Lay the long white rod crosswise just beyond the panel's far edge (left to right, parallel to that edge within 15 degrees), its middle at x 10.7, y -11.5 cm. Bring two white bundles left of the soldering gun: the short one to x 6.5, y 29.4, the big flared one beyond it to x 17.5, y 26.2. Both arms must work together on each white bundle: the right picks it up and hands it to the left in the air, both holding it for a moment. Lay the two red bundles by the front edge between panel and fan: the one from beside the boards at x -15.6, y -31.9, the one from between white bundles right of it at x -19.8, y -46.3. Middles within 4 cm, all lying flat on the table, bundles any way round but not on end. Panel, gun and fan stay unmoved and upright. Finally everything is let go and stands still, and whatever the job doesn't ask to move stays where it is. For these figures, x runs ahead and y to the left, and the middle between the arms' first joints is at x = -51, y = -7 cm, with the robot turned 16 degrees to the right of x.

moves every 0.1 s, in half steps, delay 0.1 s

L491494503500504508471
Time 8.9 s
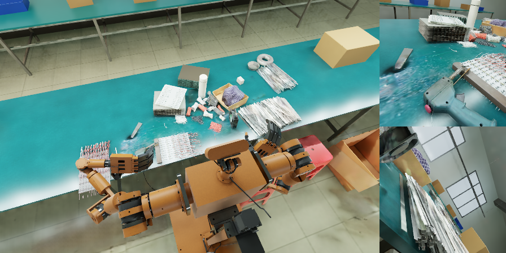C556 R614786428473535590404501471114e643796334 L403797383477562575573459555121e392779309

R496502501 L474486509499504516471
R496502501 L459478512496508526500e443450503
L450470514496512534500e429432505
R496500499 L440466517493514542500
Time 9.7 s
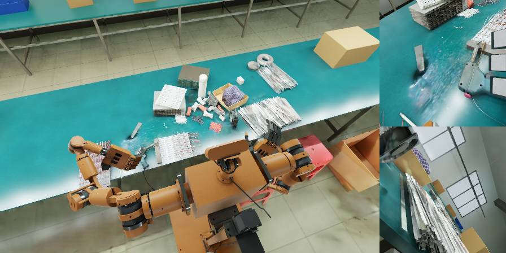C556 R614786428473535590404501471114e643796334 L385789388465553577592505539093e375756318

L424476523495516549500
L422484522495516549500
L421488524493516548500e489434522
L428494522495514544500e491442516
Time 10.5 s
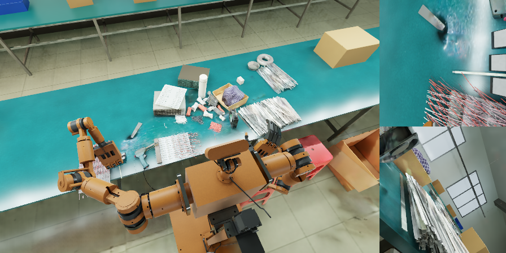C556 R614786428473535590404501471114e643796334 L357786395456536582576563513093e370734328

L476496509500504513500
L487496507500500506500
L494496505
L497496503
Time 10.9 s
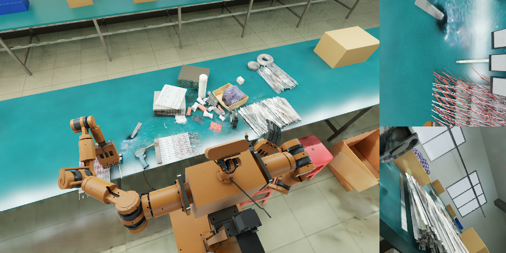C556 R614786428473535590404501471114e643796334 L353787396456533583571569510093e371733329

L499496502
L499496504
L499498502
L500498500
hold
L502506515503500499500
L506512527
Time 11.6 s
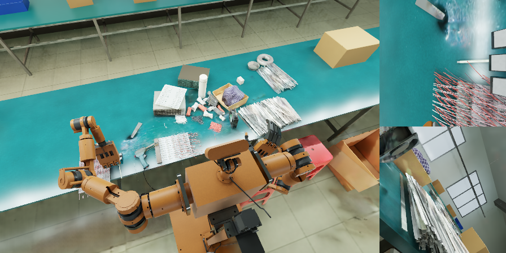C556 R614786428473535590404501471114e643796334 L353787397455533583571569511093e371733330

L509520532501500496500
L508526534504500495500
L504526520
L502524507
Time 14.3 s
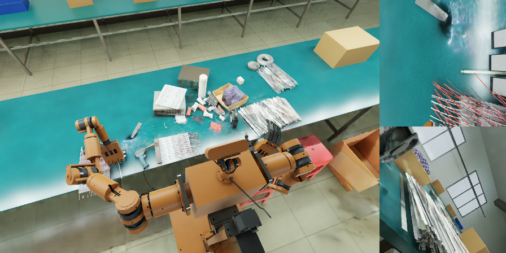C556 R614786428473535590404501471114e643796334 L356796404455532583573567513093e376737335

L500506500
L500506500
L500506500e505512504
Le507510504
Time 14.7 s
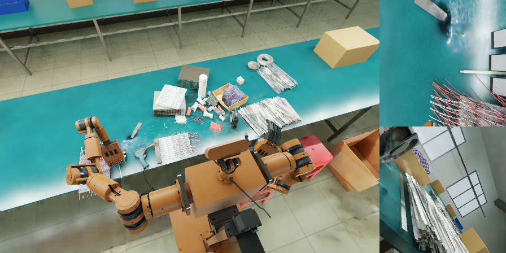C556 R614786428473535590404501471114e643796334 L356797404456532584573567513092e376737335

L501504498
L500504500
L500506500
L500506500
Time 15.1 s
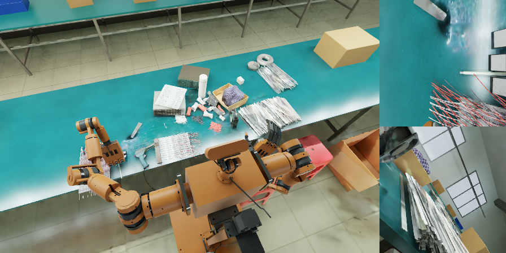C556 R614786428473535590404501471114e643796334 L356798405456532584573567513092e377739335

L500506500
L500500500
L500500500
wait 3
L500498500
L513498506500508500500
L526500512500514500500
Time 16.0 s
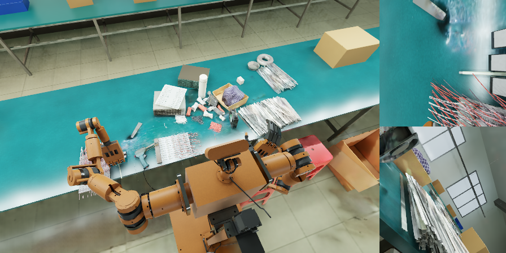C556 R614786428473535590404501471114e643796334 L356798404455532584573567513092e377739335

L531500516500516500500
L533498516500518500500
L533498514500520500500
L534500513500518500500
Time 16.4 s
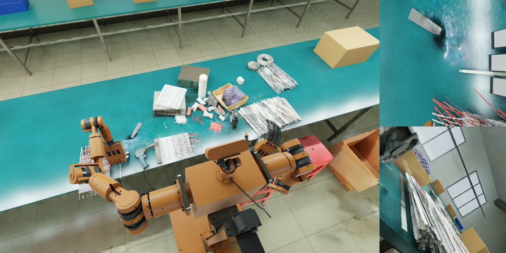C556 R614786428473535590404501471114e643796334 L362798408467532589574567504092e378740337

L529500509500514500500
L523500507500512500500
L511502504
L502504501
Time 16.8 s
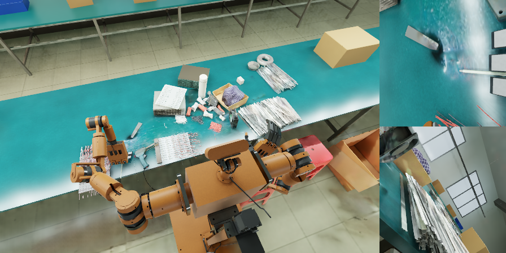C556 R614786428473535590404501471114e643796334 L368798410476532592574567496092e379740337

hold
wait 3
L498480499499500502500
L496458499501500504500
L473454498497502522500
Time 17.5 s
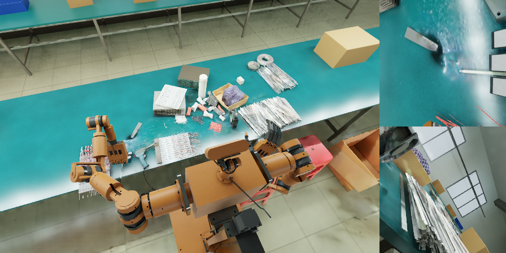C556 R614786428473535590404501471114e643796334 L368797410476532592573568495092e379739338

L454458494494504540500
L451466495495504542500
L456474495494504538500
L472500496497502522500
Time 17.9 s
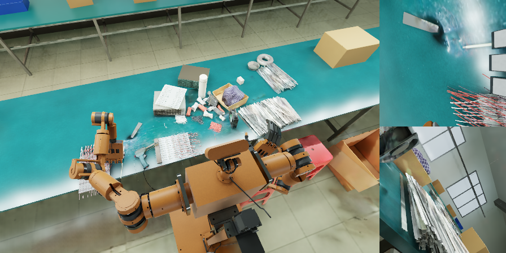C556 R614786428473535590404501471114e643796334 L359788409471528592554584491092e379736339

L490522499500500508500
L498518499
L498504499
hold
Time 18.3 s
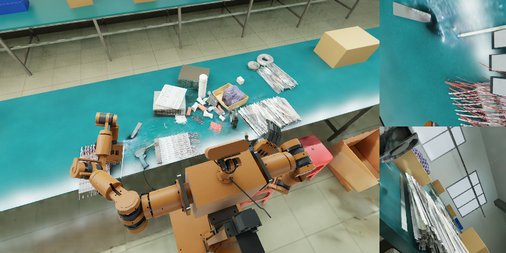C556 R614786428473535590404501471114e643796334 L357790408470527591547587489092e379737339

hold
L500502500
L500504500
L500504500
L500504500
L500506500
L500506500
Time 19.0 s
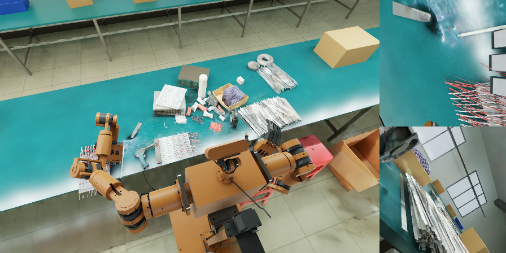C556 R614786428473535590404501471114e643796334 L357791408470527591547588490092e379737339

L500504500
L500504500
L500504500e504514499
L500504500e506514500
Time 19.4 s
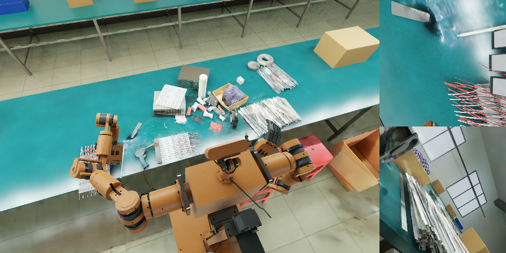C556 R614786428473535590404501471114e643796334 L357792408470527591547588490092e380737339

L499506497
L500500500
L500500500
hold
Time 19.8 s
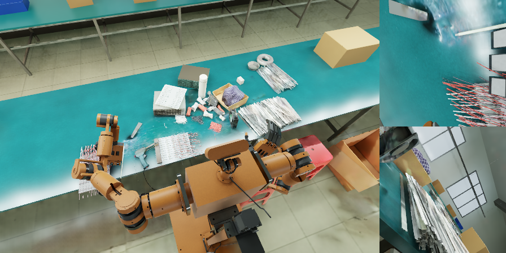C556 R614786428473535590404501471114e643796334 L357792408469527591546588489092e380739339

hold
L513500504500506500500
L527500506500512500500
L525506506500516492500
L521512507500518481500
L513514506499516477500
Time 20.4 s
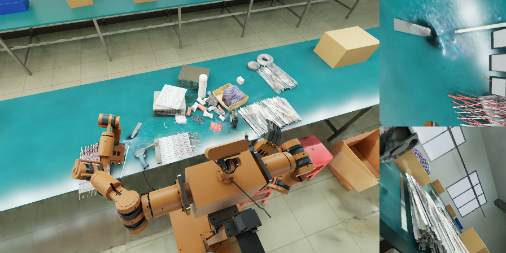C556 R614786428473535590404501471114e643796334 L362793410480528594550585485092e380740338

L508516507499514475500
L519510508501516484500
L527506508500518492500
L530504505499516496500
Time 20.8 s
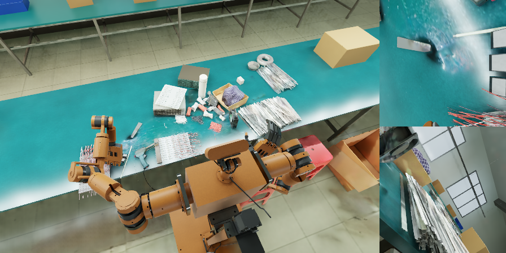C556 R614786428473535590404501471114e643796334 L365796411496531595559577478092e377739335

L534500506501516498500
L532500506500514500500
L529500503500512500500
L516502501500508500500
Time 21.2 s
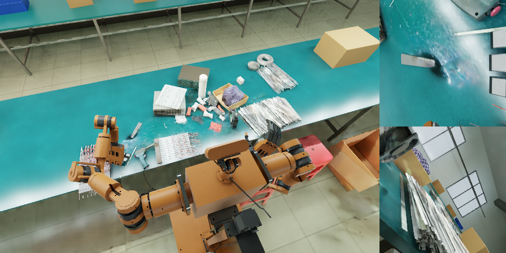C556 R614786428473535590404501471114e643796334 L372796413507530595557577472092e378739335

L504504499
Le506512502
Le506510502
hold
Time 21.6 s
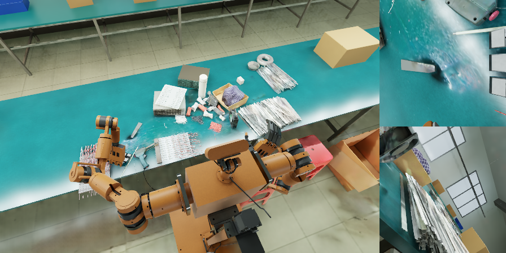C556 R614786428473535590404501471114e643796334 L373796413509530595556577470092e378740335

hold
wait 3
L500480500
L500460500
L505452483496510501472
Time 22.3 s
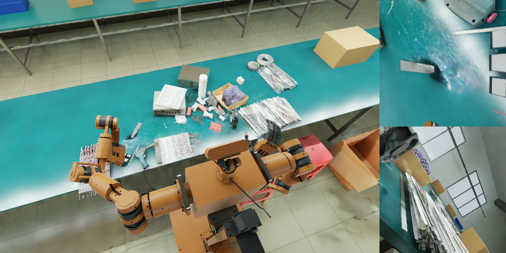C556 R614786428473535590404501471114e643796334 L373795412509531595556577469092e378740335

L511452466493522502472
L517478445489534503500
L522506427484542504500
L524516422482546503500
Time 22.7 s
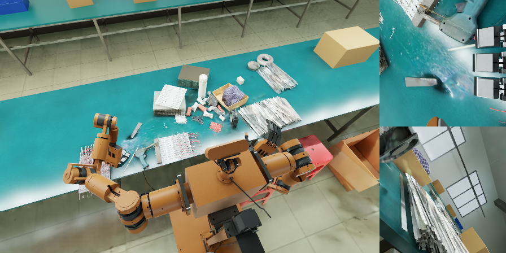C556 R614786428473535590404501471114e643796334 L378787404529536589548575454064e373735331

L522518421482546503500
L524516422484546504500
L524516422484546504500
L524516422484546504500
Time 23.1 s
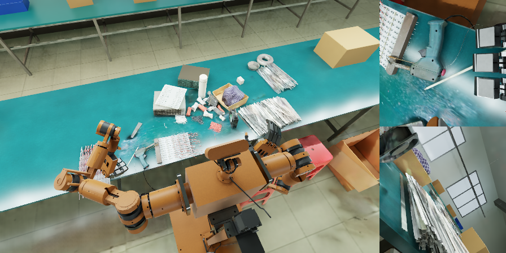C556 R614786428473535590404501471114e643796334 L383791387556548568525568431064e367733321

L524516424484546504500
L523516425484546504500
L522514427484544504500
L520514435486540504500
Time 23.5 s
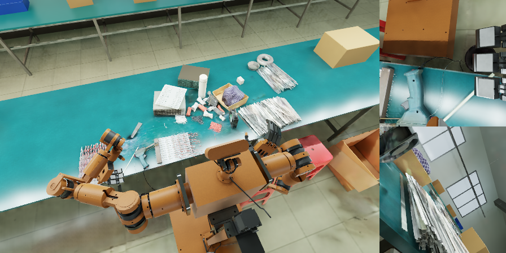C556 R614786428473535590404501471114e643796334 L389795370574556537497558418064e363730313

L518512443489534503500
L513520458493524502500
L509530471496518501500
L504540487496510501500
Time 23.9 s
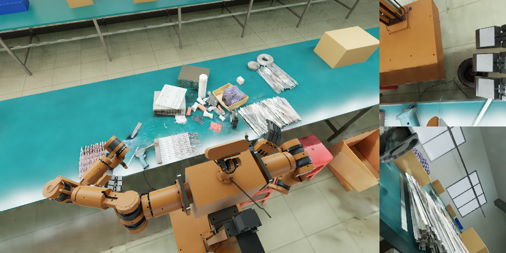C556 R614786428473535590404501471114e643796334 L393798359579559515477552418064e361729308

L502544494
L499538497
L500532500
L500518500
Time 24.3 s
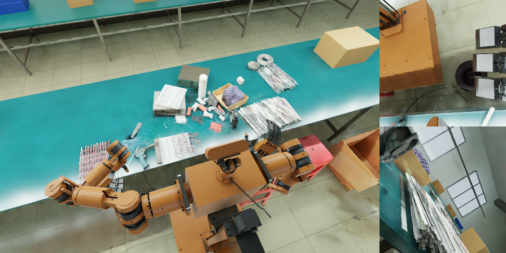C556 R614786428473535590404501471114e643796334 L392807357579560512475550417064e361731306

L500504500
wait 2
L500500500
hold
L498500514502498501500
L493500529502494501500
